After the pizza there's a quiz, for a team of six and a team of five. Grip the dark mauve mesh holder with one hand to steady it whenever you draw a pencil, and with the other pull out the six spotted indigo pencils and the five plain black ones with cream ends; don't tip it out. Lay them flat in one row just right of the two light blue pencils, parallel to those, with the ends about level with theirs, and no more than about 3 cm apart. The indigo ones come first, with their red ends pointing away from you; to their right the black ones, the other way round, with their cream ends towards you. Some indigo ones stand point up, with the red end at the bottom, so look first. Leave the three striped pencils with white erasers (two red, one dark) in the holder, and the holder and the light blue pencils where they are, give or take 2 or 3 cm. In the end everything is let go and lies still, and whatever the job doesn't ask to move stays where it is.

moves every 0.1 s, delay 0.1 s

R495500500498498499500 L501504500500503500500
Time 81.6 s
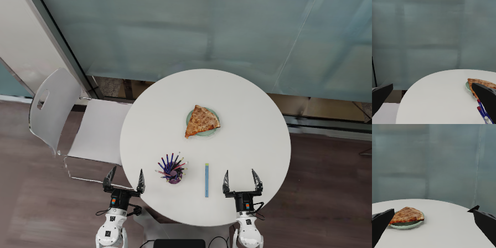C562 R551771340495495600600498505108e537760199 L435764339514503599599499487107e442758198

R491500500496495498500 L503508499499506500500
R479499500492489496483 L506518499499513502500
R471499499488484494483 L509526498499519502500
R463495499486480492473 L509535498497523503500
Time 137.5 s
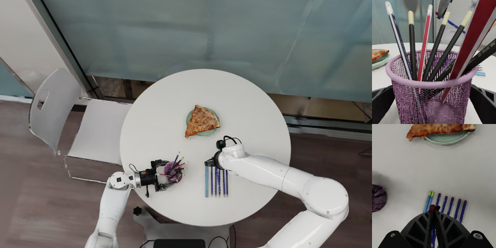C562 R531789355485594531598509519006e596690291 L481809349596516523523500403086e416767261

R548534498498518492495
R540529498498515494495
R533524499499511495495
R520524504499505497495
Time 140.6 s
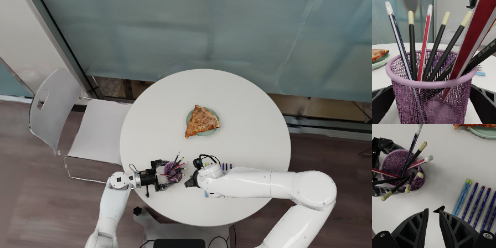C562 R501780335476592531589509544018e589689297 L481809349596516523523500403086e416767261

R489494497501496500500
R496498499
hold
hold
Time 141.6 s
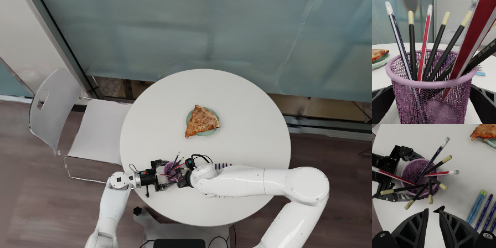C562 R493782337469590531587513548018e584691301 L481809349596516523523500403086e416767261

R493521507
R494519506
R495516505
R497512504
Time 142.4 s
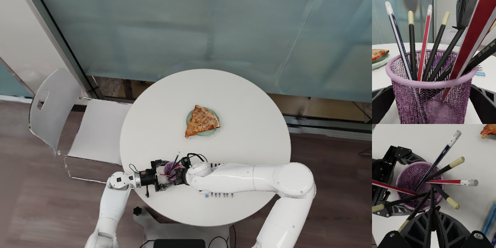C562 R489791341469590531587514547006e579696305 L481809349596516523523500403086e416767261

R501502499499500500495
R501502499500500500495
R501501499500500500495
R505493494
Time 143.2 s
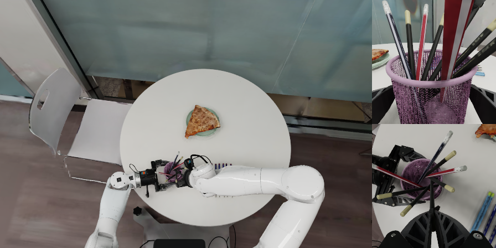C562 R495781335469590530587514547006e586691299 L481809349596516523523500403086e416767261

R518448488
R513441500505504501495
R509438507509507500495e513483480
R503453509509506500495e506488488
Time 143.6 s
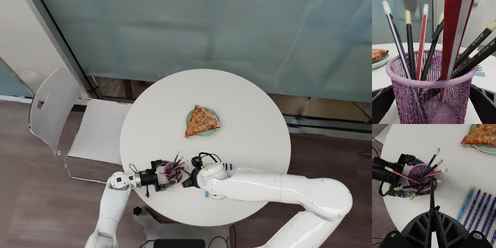C562 R501758333472589536590511542006e594683290 L481809349596516523523500403086e416767261

R499468509506504501496
R500486504
R500494503
hold
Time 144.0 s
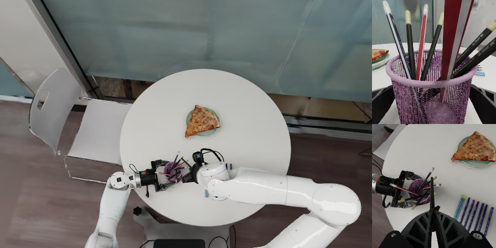C562 R501751335472587542591510540006e595680288 L481809349596516523523500403086e416767261

hold
R506501507503502500495
R511502513506505500496
R525509522508509500496
R536515530510510500496
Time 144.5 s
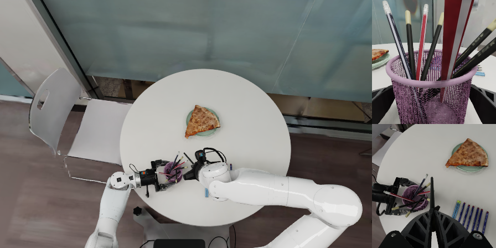C562 R506751342475582552594506534006e597683286 L481809349596516523523500403086e416767261

R543525528509511500496
R545532523508510500496
R545540512506509500496
R544545504506509500496
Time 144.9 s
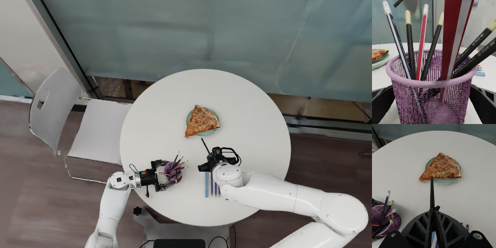C562 R525761354484572567598502521006e604692279 L481809349596516523523500403086e416767261

R541549493506508500495
R539551485505508500495
R535552477504508500495
R532552472504507500495
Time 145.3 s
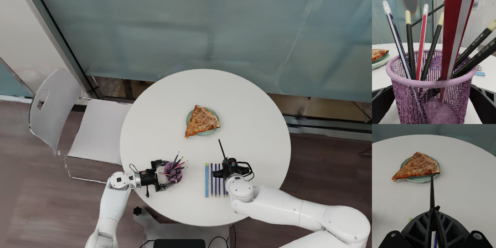C562 R541778351493563577600500509006e609702272 L481809349596516523523500403086e416767261

R529552465504507500495e505524486
R529551462504507500495
R522546461503506500495
R518539464502506499495
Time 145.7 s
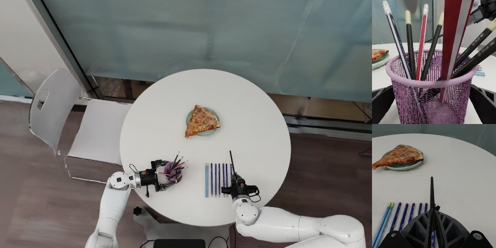C562 R552796339501555583600501499006e610710269 L481809349596516523523500403086e416767261

R509533472
R505531479
R502530485
R501533487
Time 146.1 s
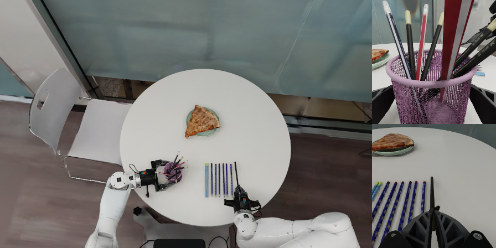C562 R554808330503554584600501496006e608717273 L481809349596516523523500403086e416767261

R500529490
R501524493
R500517496500500500514
R500513497500500500509e498512497
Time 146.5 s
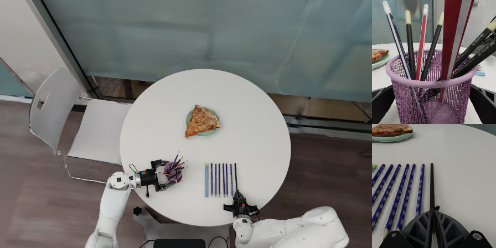C562 R554818328503555584600500496008e604722277 L481809349596516523523500403086e416767261

R500507499500500500505e500507495
R501502499
hold
hold
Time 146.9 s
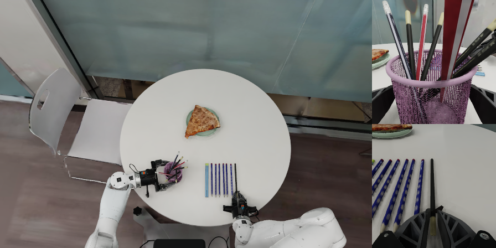C562 R554819328503555584600500496014e605723276 L481809349596516523523500403086e416767261

hold
R498493499499499500500
R496486500497497500500
R479475510492491500505
R462468517488486500505
R451460521489485501500
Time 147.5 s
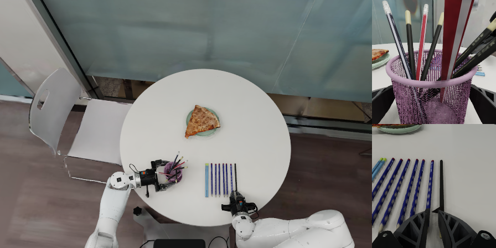C562 R546812329493566575600499509018e607716275 L481809349596516523523500403086e416767261

R448458518489486501500
R445456515490486502500
R445454513491486502500
R446454510492487501500e486483523
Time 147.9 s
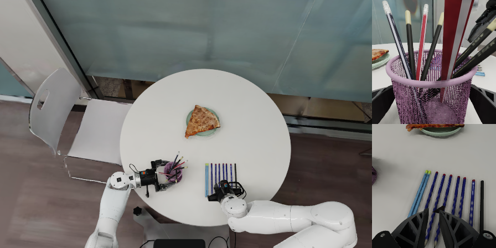C562 R525797333480579558596504528018e605707280 L481809349596516523523500403086e416767261

R446454510492487501500e482482527
R447457509492488501500
R450458511493489501500
R463472509496491501500
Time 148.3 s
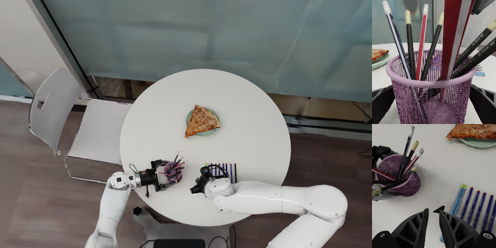C562 R503781335470586541589510544018e597700291 L481809349596516523523500403086e416767261

R475485510498495501500
R489496504
R496497503
hold
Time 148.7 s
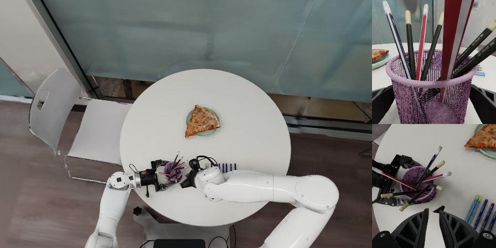C562 R497777337468587538587512548018e592696295 L481809349596516523523500403086e416767261

hold
R500501505500499502500
R500503509500497504500
R504507515500495507500
R505511518499494511500
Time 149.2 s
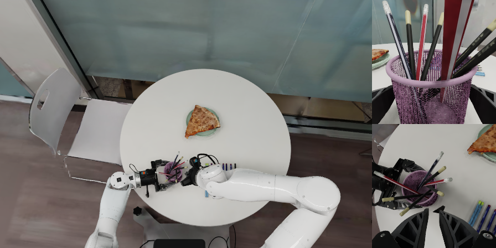C562 R496777341459584537583517553018e594698294 L481809349596516523523500403086e416767261

R504516519499493513500
R500519518499492514500
R497521512498496509500
R494521508499499503500
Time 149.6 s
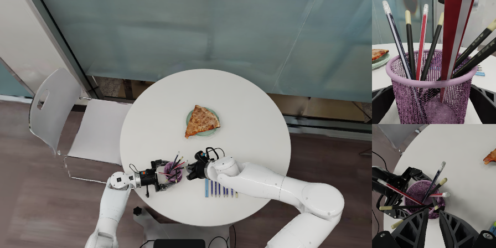C562 R496783348441575531573532560018e597703291 L481809349596516523523500403086e416767261

R489517503
R491516503
R494512502
R496509501
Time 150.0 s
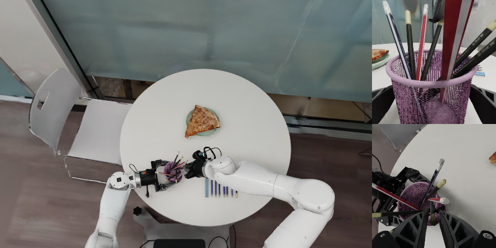C562 R492789350440574531572532562018e594706294 L481809349596516523523500403086e416767261

R498505500499500500482
R499503499499500500482
R500502499500500500494
R500502499500500500495
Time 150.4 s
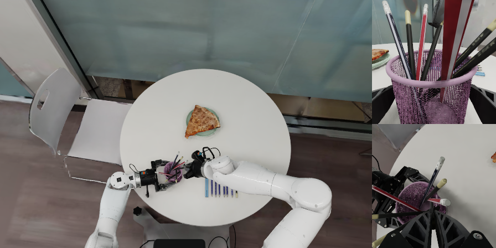C562 R491789350440574531572533561006e594706294 L481809349596516523523500403086e416767261

R500502499500500500495
R500502499500500500495
R506493497
R512483495
R520470494
R524462493
R525452495
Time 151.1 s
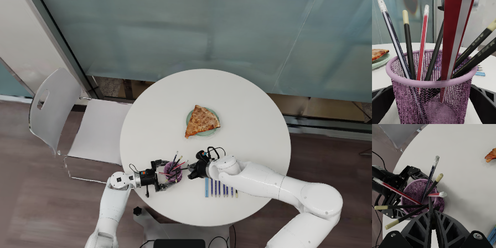C562 R499780347441575530572533561006e600702287 L481809349596516523523500403086e416767261

R524445496
R516438498504505499495
R509435498507510498495
R502450496506507499495e507493486
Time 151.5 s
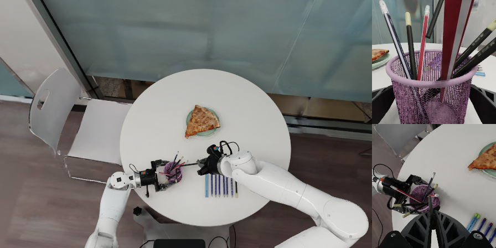C562 R507756345445575537578529556006e607697277 L481809349596516523523500403086e416767261

R500466498504504499495e503496493
R499484499
R499493500
hold
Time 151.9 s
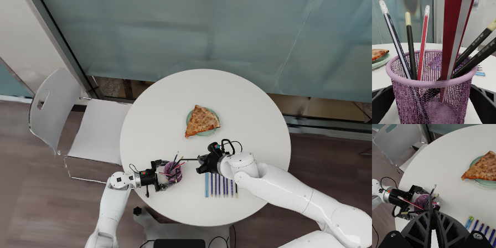C562 R507748345447574542580527554006e608695273 L481809349596516523523500403086e416767261

hold
R508499500501501500495
R516497500502502500495
R534504503504507499495
R548512506505510497495
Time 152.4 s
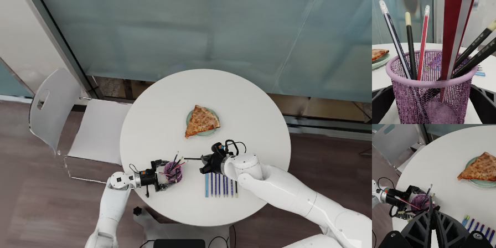C562 R514747346450573547582524551006e611697267 L481809349596516523523500403086e416767261

R551526507505512497495
R549536507506514497495
R545545502506515497495
R541548500506515496495
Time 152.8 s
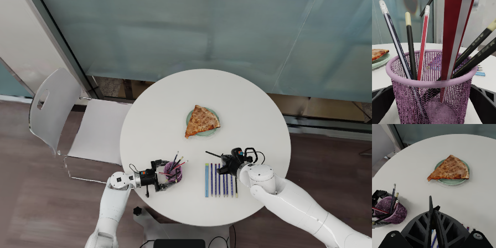C562 R536759351465568565592514536006e615704254 L481809349596516523523500403086e416767261

R538553493506515496495
R536554489507516496495
R533556480506517496495
R530555474506516496495
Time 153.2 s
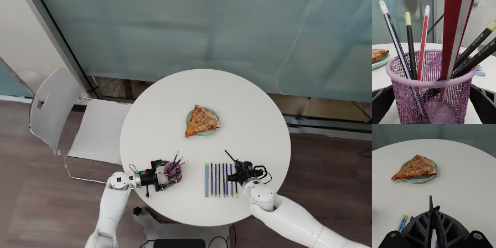C562 R552778349488559580599504512006e615708250 L481809349596516523523500403086e416767261

R521548470504513497495
R516541469503511497495
R507533475501506498495
R502532477
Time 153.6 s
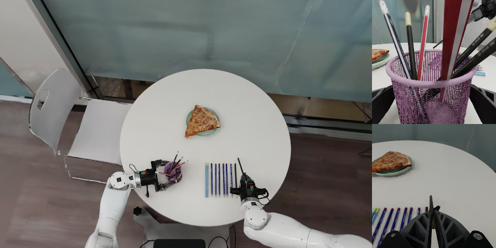C562 R559793339503553585600500496006e614711256 L481809349596516523523500403086e416767261

R501532478
R500539475
R501544476
R501545479e490522518
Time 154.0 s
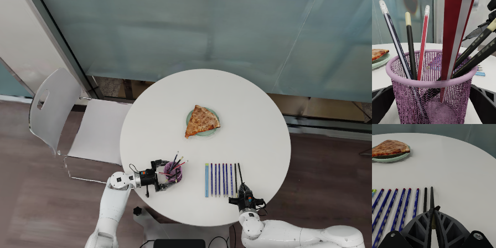C562 R559806331503552585600501496007e611716263 L481809349596516523523500403086e416767261

R502537485e491520513
R502529490
R501519495499500500514
R501514497499500500508
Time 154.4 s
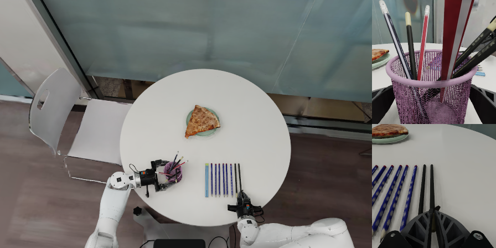C562 R559818327503554584600500496009e608722269 L481809349596516523523500403086e416767261

R500507498
R500502499
hold
hold
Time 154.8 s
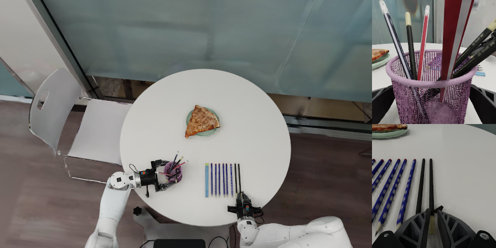C562 R559819327503554584600500496014e608723269 L481809349596516523523500403086e416767261

R498494500498499500500
R495488500497498500500
R481477505490497501504
R468471507483495501500
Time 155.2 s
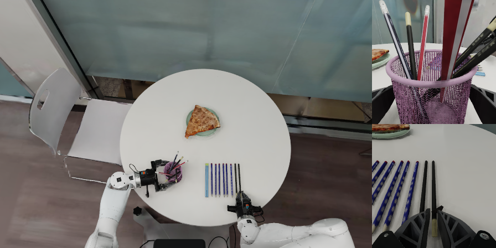C562 R557817326502563578600499499015e609719269 L481809349596516523523500403086e416767261

R455462515486494503500
R450464515487494503500
R447466513488494502500
R447466512489494502500
